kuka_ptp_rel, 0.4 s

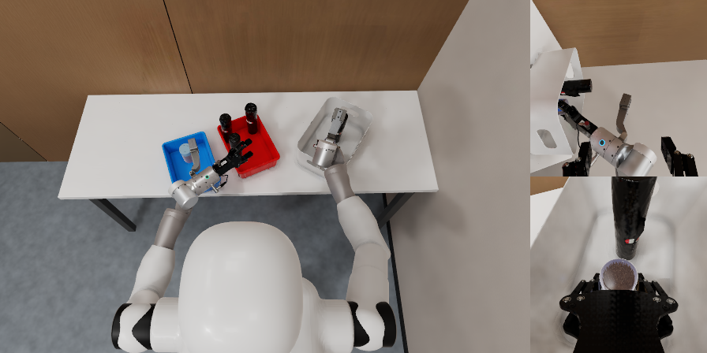R joints 48 18 -37 -59 74 35 -52, 658 -272 74, 60 -23 -77, -36 -93 -1, 45. L joints -16 16 15 -88 -116 36 9, 546 25 243, 63 -77 0, 0 0 100, 72. Camera -37 -34 1212, 44 1 -90, -1 -100 -1

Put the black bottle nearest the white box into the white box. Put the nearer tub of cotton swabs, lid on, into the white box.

R: PTP_REL {A1 -0.18, A2 -0.22, A3 -0.45, A4 1.12, A5 -0.59, A6 -0.84, A7 1.08}
R: GRIP(0.0)
L: GRIP(72.4)
